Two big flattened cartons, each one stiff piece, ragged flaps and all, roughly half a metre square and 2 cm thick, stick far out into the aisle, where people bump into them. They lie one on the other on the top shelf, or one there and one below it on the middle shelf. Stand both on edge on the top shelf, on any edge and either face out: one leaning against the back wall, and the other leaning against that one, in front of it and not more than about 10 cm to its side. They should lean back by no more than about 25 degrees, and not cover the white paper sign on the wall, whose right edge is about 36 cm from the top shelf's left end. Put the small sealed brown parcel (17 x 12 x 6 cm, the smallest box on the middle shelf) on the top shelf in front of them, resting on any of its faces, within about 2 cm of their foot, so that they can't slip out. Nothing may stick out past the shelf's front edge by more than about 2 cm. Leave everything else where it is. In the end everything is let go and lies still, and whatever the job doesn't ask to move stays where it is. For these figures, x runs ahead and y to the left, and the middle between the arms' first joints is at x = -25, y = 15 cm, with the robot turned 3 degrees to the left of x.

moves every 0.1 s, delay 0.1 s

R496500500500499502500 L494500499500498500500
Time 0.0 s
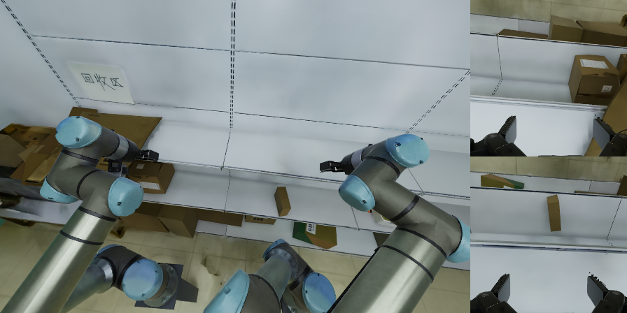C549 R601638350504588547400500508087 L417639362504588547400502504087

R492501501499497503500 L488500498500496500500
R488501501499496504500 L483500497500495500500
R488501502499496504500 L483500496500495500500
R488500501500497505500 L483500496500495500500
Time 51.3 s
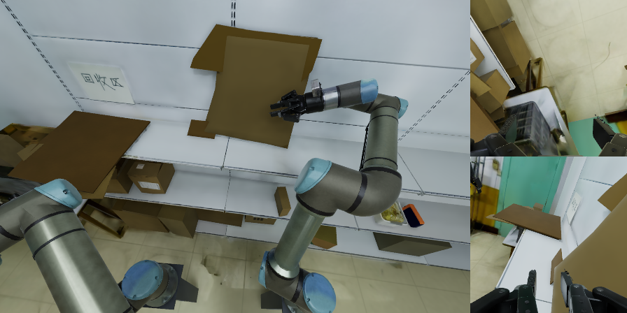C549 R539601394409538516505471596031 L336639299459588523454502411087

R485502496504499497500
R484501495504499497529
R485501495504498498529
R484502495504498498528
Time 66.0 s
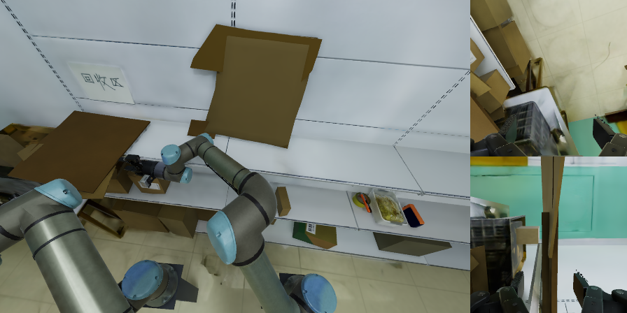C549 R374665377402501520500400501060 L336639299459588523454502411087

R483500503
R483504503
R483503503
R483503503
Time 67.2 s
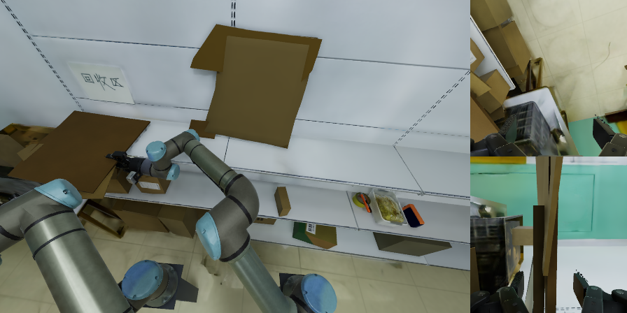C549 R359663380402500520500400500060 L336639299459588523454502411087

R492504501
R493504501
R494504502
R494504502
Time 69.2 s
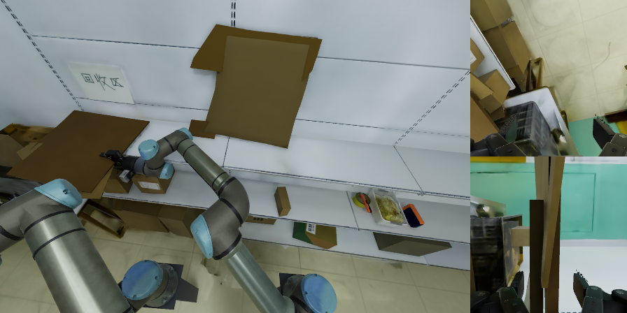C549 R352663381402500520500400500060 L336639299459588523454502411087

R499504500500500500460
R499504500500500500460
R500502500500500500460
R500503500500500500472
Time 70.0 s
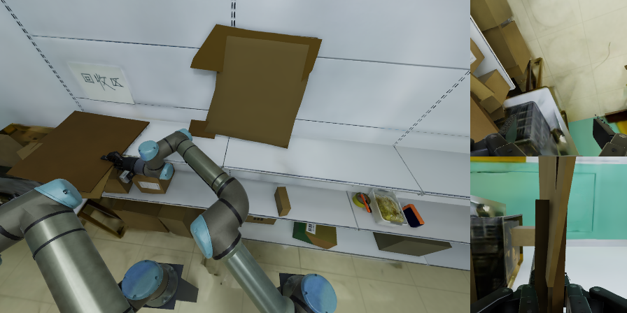C549 R351664381402500521500400500026 L336639299459588523454502411087

hold
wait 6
R503495498500500499490
R506490497
R509487495
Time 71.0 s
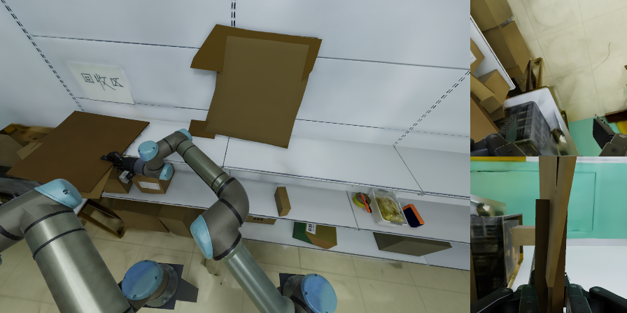C549 R352663381402500521500400500026 L336639299459588523454502411087

R509487496499499499490
R509486496
R509486496
R509486496
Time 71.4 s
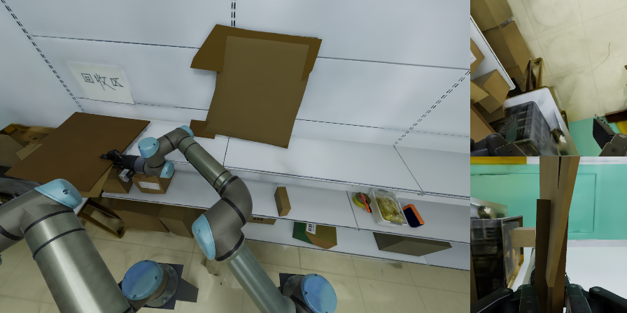C549 R355659379402502520498400501025 L336639299459588523454502411087

R508487497
R510489496500500499490
R512491495
R514491494499500498490
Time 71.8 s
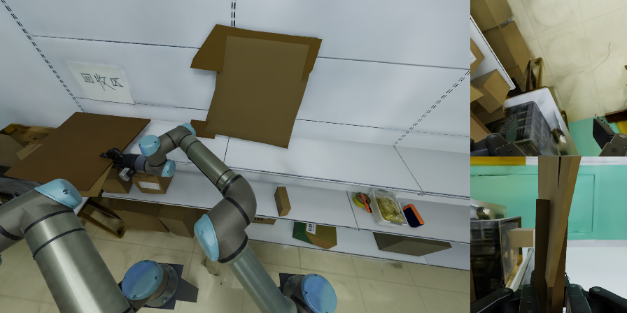C549 R358655377402502520498400502025 L336639299459588523454502411087

R513491494
R513491494499500498490
R513492494
R514490494499500498490
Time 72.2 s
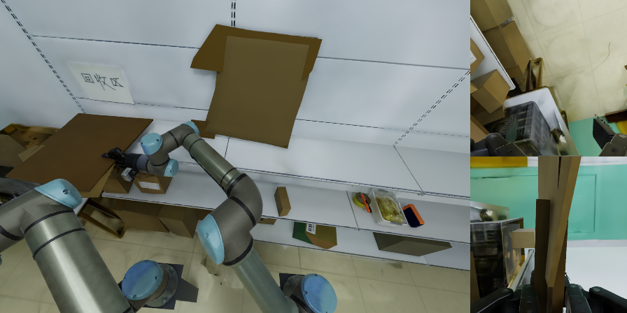C549 R362652375402505520496400503025 L336639299459588523454502411087

R514491494
R514491495
R513492495500500499490
R513491495499500498490
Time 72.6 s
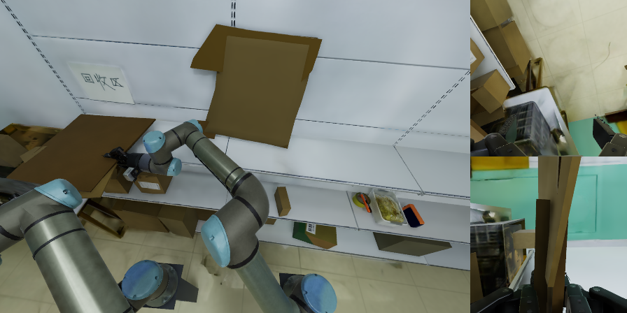C549 R367649372402507520494400504025 L336639299459588523454502411087

R513491495
R514491495
R514491495500500499490
R514491495499500498490
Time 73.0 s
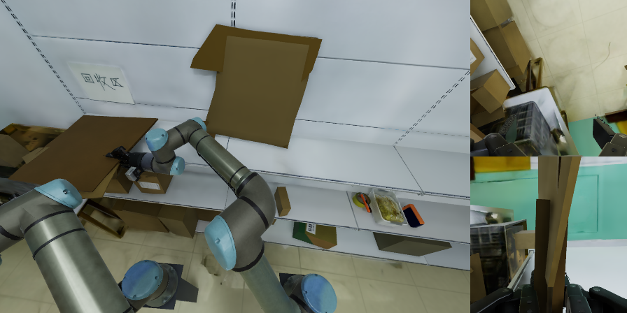C549 R372646370402509520492400505025 L336639299459588523454502411087

R514492496
R514491496499500498490
R513490496
R513490496499501498490
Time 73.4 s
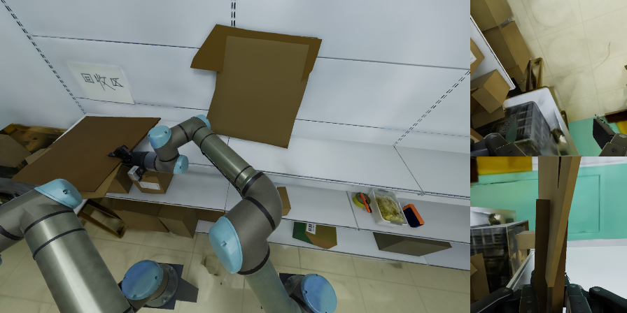C549 R377643368403511519490401507025 L336639299459588523454502411087

R513491496
R514491496499501498490
R514491497
R514490496499500498490
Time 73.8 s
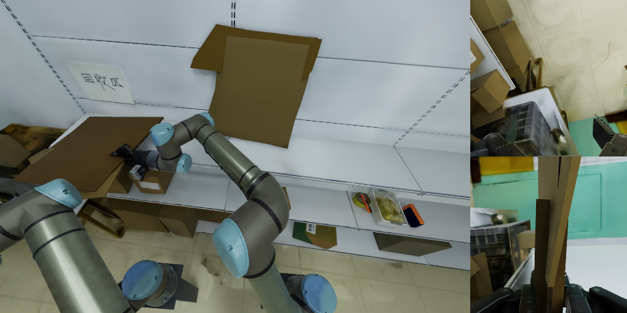C549 R382640366403514520488401508025 L336639299459588523454502411087

R513491496
R508494497
R509493498499500499490
R510493498
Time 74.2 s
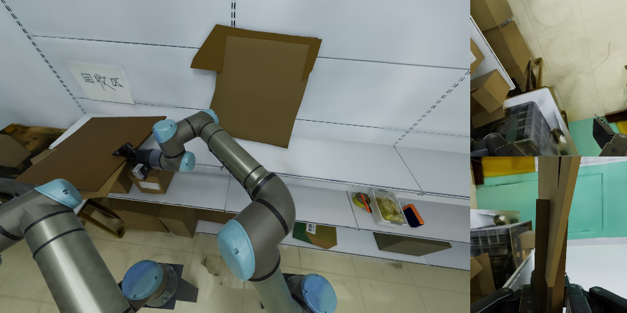C549 R386637365403515520486401510025 L336639299459588523454502411087

R514490498498501498490
R513489497
R513490498498501498490
R513489497
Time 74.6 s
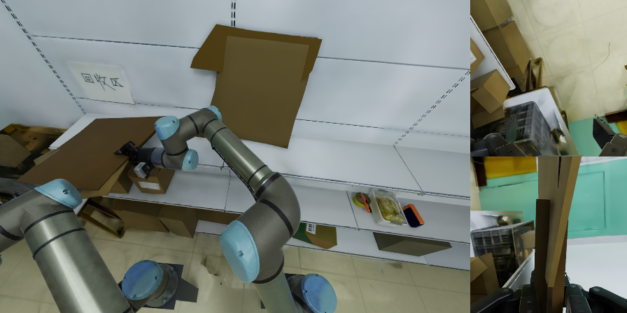C549 R390634363404518520484402512025 L336639299459588523454502411087

R514490497499500498490
R514489497499500499490
R514491497499501498490
R513490497499501499490
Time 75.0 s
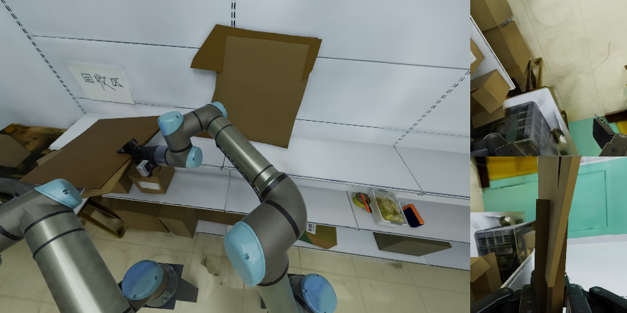C549 R395631362404520520483403514025 L336639299459588523454502411087

R513491497499501498490
R514491498498500499490
R514490497
R514489498498500499490
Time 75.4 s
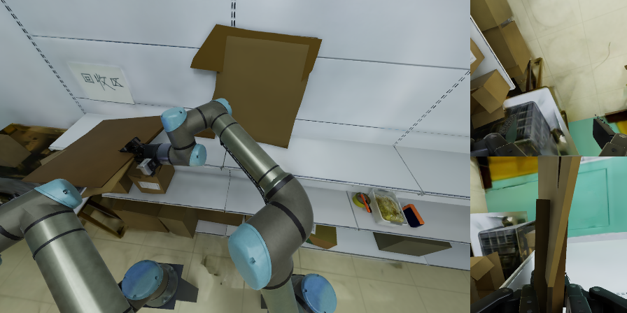C549 R399628361405522521481403516025 L336639299459588523454502411087

R513490497
R513491498498500498490
R509493498
R509494499
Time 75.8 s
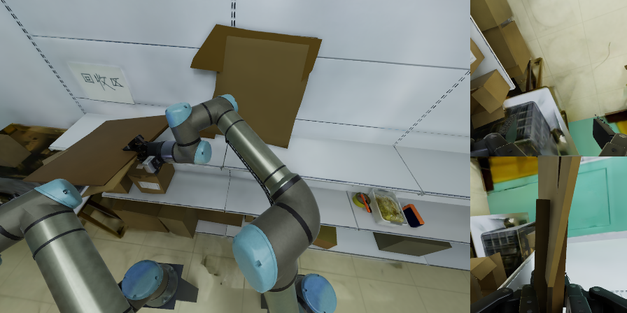C549 R404625359405524520479404519025 L336639299459588523454502411087

R510493498499500500490
R514491497
R514491497498500499490
R514491497
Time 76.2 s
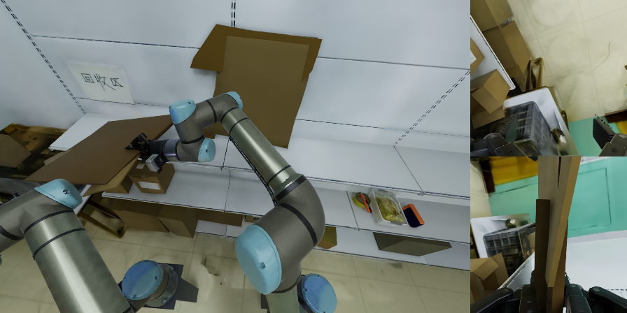C549 R408622358405525520479404520025 L336639299459588523454502411087

R514491497498500499490
R514490497498500499490
R514491497
R514491497499500499490
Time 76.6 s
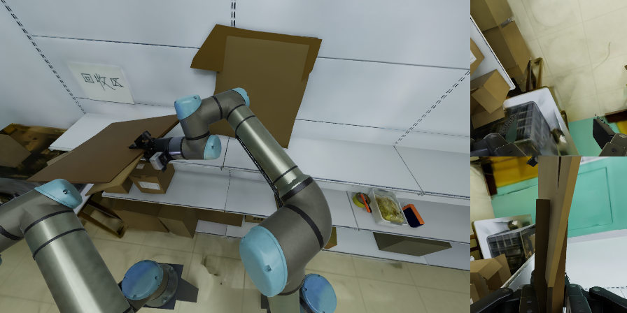C549 R413619357406527519477405523025 L336639299459588523454502411087

R514491497499500499490
R514492497498500499490
R514491497498500499490
R514490497498500500490
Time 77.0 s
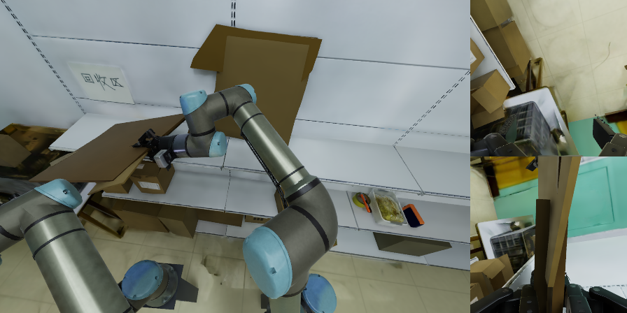C549 R417617356406529519476406525025 L336639299459588523454502411087

R514491497498500499490
R514490497
R514491497498500499490
R509494499
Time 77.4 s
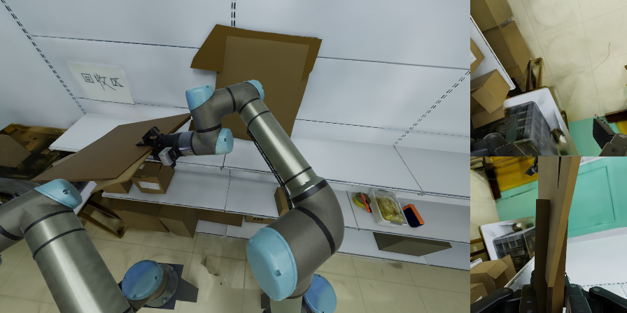C549 R423613354406530518475407527025 L336639299459588523454502411087

R509495499
R510493499499500500490
R514491498498500500490
R514491498497500500490
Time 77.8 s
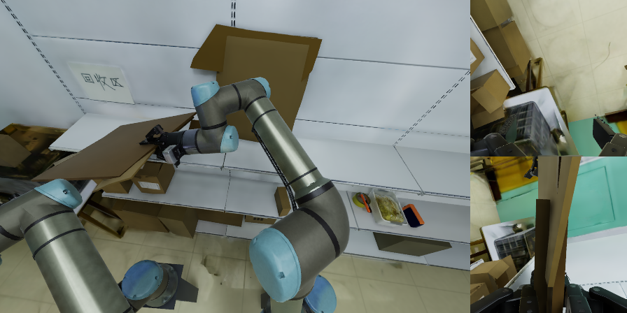C549 R427611353406531517475408529025 L336639299459588523454502411087

R514490497497500500490
R514491497
R514491498498500499490
R514491498
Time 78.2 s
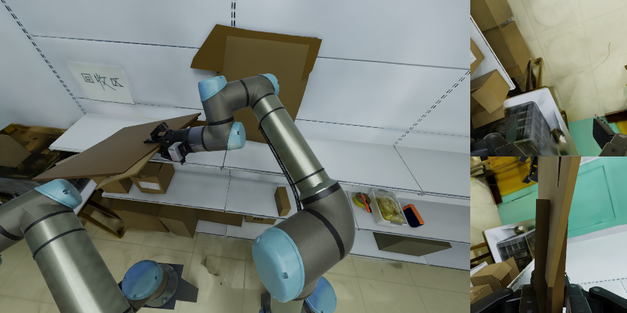C549 R432608352406531516475409533025 L336639299459588523454502411087

R514491499497500499490
R514491499
R514491499497500500490
R514491499498500500490
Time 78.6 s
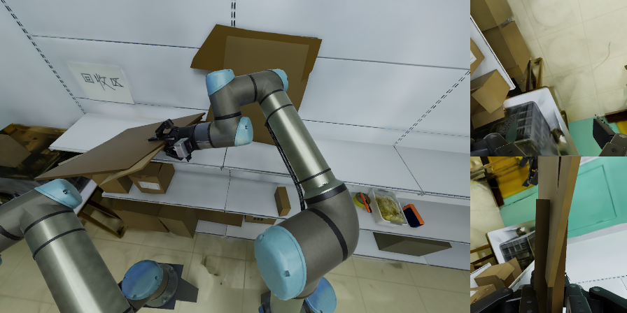C549 R437604351407533515474410535025 L336639299459588523454502411087

R514491499497501500490
R514490499497501500490
R514490499
R514491499497500500490
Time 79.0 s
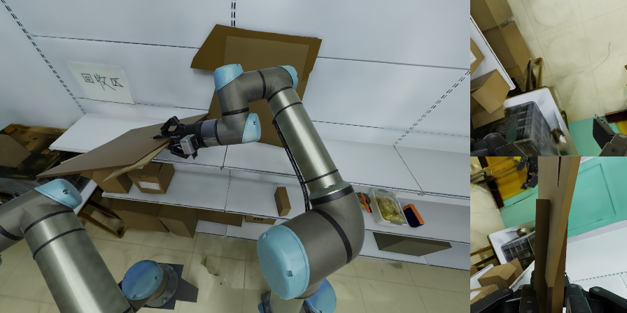C549 R442601350407533515475411539025 L336639299459588523454502411087

R514491499497500500490
R514490500497500500490
R514490500497500500490
R514490500498501500490
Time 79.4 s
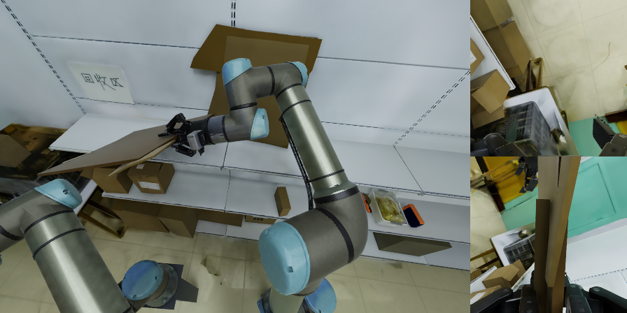C549 R447598350407534514475413543025 L336639299459588523454502411087

R514491500497501500490
R514490500497501500490
R514491501497500500490
R514491501497500500490
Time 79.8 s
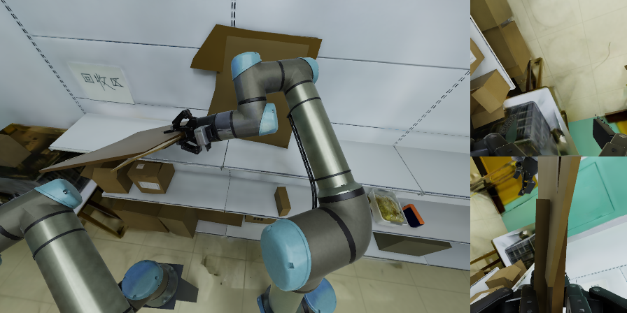C549 R452595349407534513475415546025 L336639299459588523454502411087

R509495502
R509494502498501500490
R509494503497501500490
R514492503496501500490
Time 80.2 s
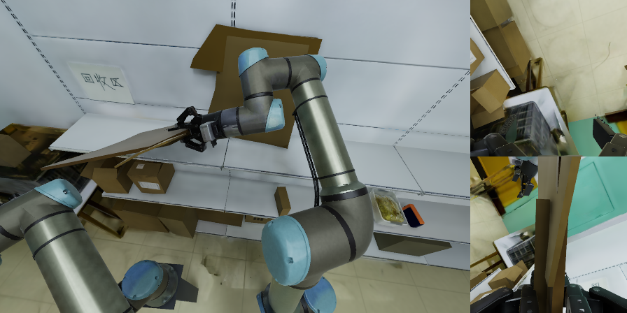C549 R456592349407535513475416549025 L336639299459588523454502411087

R514491502497501500490
R514493504497501500490
R513491503497501500490
R514490502496501500490
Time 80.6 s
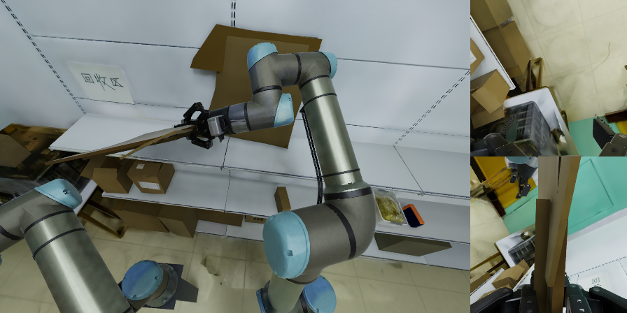C549 R461589350407535513476418553025 L336639299459588523454502411087

R514492503496501500490
R514493504496501500490
R513493505496501501490
R513492506496501501490
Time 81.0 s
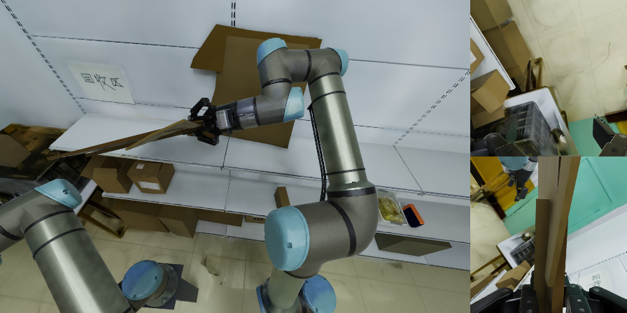C549 R466586350407536512477421557025 L336639299459588523454502411087

R514492506496501501490
R514492505497501500490
R514493505496502500490
R514493505496502500490
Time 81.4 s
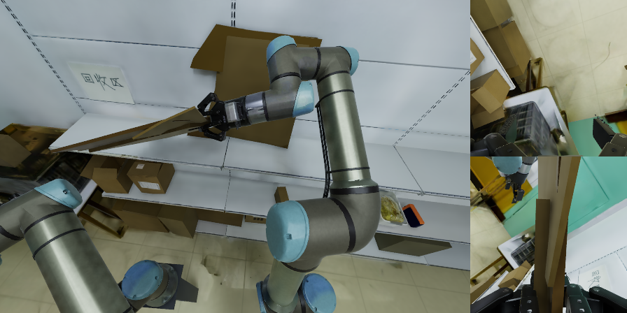C549 R471583351407536512478424561025 L336639299459588523454502411087

R514493506496501501490
R509495504
R509496505497501501490
R510496505496501500490
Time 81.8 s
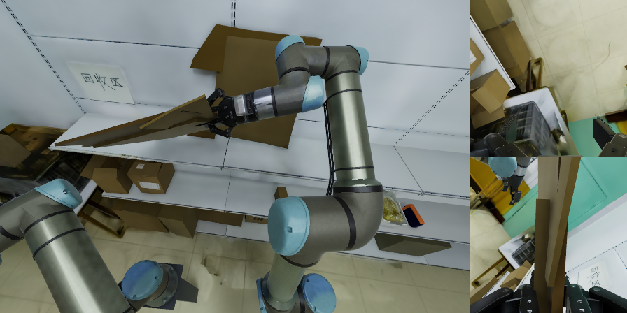C549 R476581352407535512480426564025 L336639299459588523454502411087

R514494507495502501490
R514493507496501501490
R514494507496502501490
R514493506496501501490
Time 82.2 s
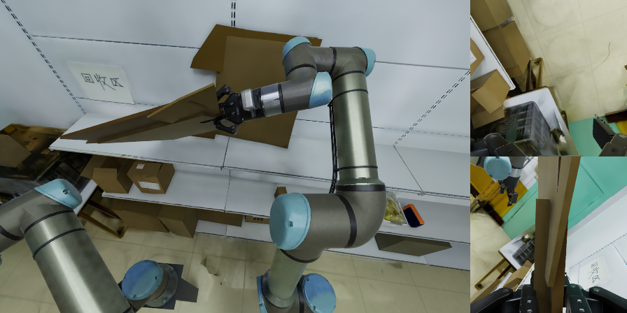C549 R480578354407535512482429568025 L336639299459588523454502411087

R514494507496502501490
R514493507496501501490
R514494508496502501490
R514494507496501501490
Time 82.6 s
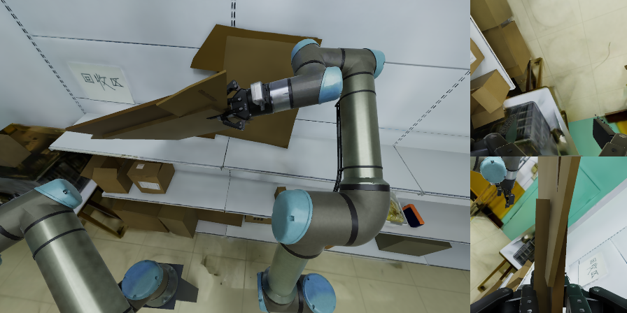C549 R485576356407535512484432572025 L336639299459588523454502411087

R515496509495502502490
R515495507495501502490
R515495508495502502490
R514495507496501501490
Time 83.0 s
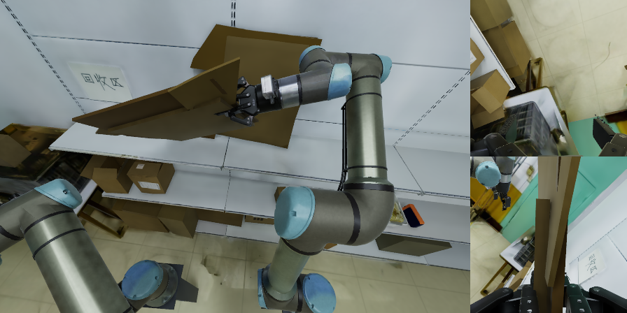C549 R491574358407534511486437576025 L336639299459588523454502411087

R514495508496502501490
R514495507496501502490
R515495508496502502490
R514496508496501502490
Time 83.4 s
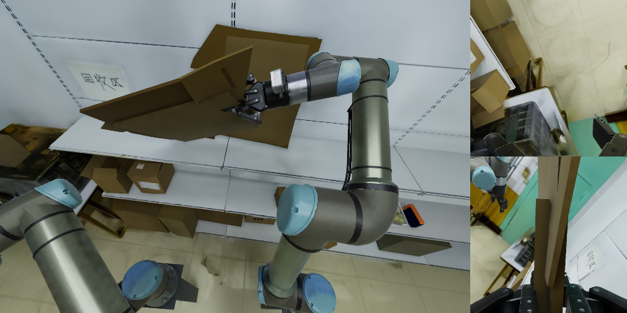C549 R496573360406533511489440580025 L336639299459588523454502411087

R514497509496502502490
R514497509495501502490
R515497509495502502490
R515497509496501502490
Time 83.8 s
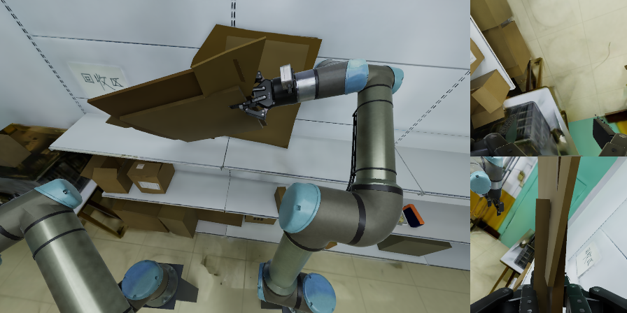C549 R501571363406531511492445583025 L336639299459588523454502411087

R515498509496501502490
R514497509496501502490
R514498509495502502490
R514500509495502503490
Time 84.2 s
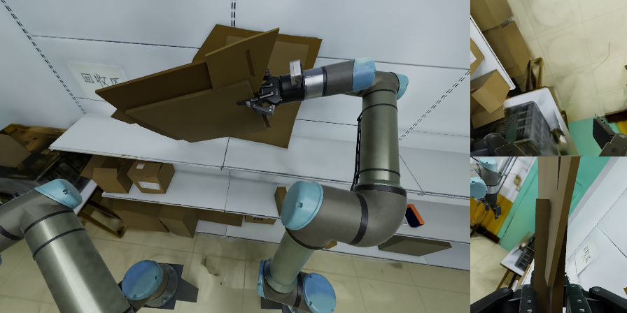C549 R506570366405529511494449586025 L336639299459588523454502411087

R515501509495501503490
R514500510496501503490
R514500510496501502490
R514500510496501503490
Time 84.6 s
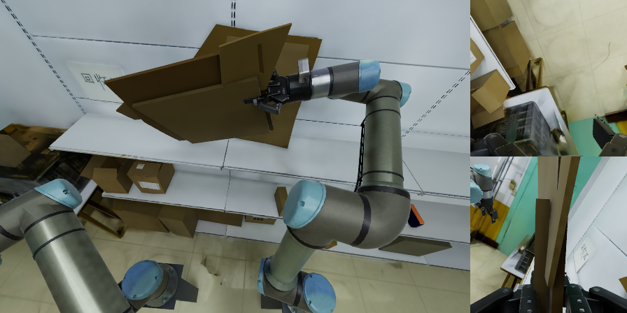C549 R511570369404526511497454589025 L336639299459588523454502411087

R515501510495501503490
R515501510495501503490
R509500506497501501490
R509501507497501501490
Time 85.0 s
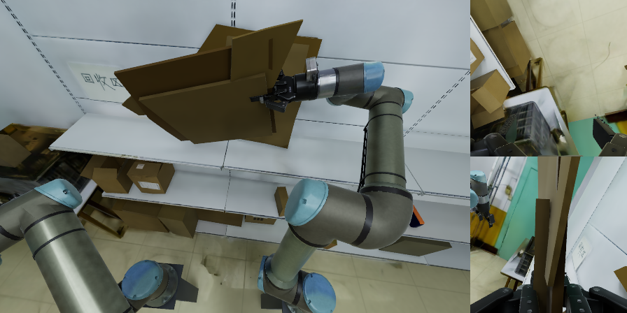C549 R516571372403524511500459591025 L336639299459588523454502411087

R510502508497501502490
R515504512495501503490
R515504512496501503490
R514503511496501503490
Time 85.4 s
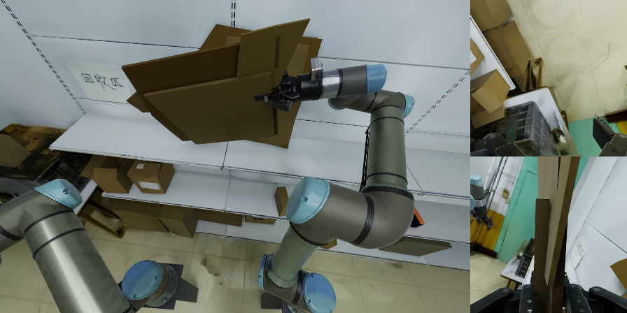C549 R520571374403522511502462593025 L336639299459588523454502411087

R514504512495501503490
R514504511495500503490
R514504511495500503490
R514505512496501503490
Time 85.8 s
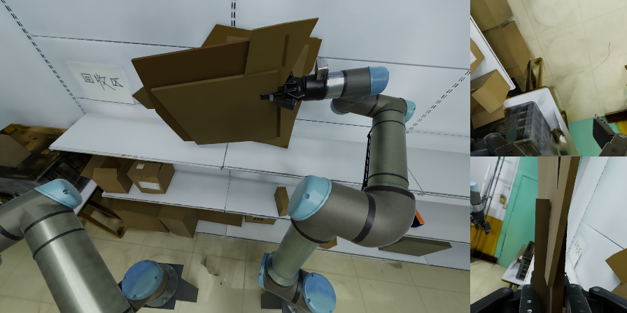C549 R525572377402519511504467594025 L336639299459588523454502411087

R514506512495501503490
R514506512495501503490
R514506512495500503490
R514505512496501503490
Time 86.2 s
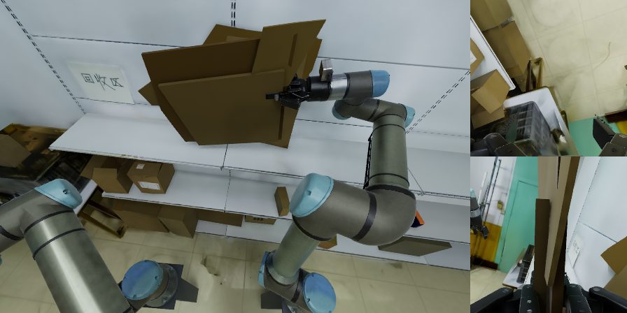C549 R529573381402516511506473596025 L336639299459588523454502411087

R514506512496501503490
R514506512496501503490
R513506512495501503490
R513506513495500503490
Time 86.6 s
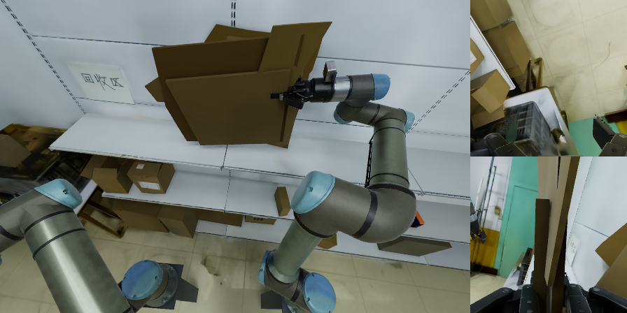C549 R534575384401513511508477597025 L336639299459588523454502411087

R513506513495500503490
R513507513496500502490
R513506512496501502490
R513507512496501502490
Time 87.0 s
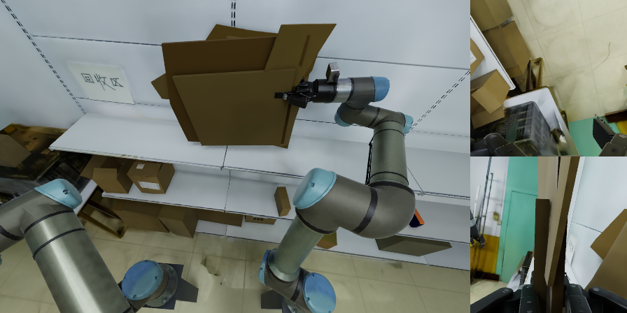C549 R538577388401510511509483598025 L336639299459588523454502411087

R514506512496501503490
R513507512496501503490
R513507512496501503490
R513508512496500502490
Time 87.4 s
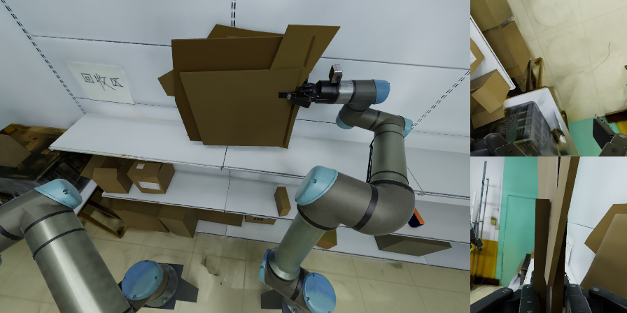C549 R543579391401508511510487599025 L336639299459588523454502411087

R513508512496500502490
R513507513496500502490
R513507512496501503490
R513508513496501502490
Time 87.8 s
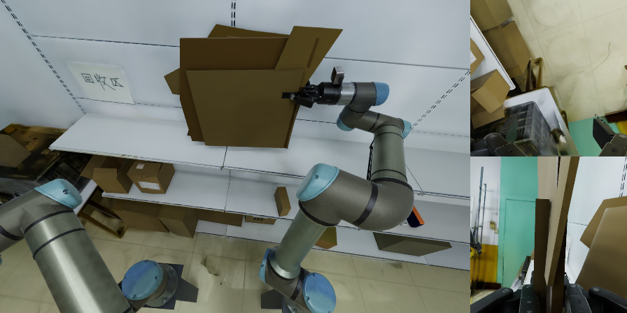C549 R547581395401505511511492599025 L336639299459588523454502411087

R513508512496501502490
R513507512496500502490
R512507511496500502490
R508505508497500502490
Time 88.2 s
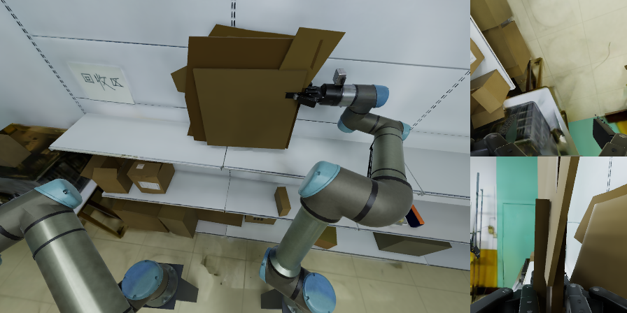C549 R551583399401503512512497599025 L336639299459588523454502411087

R508505508
R509505508498501501490
R510505509498501501490
R509505509497501501490
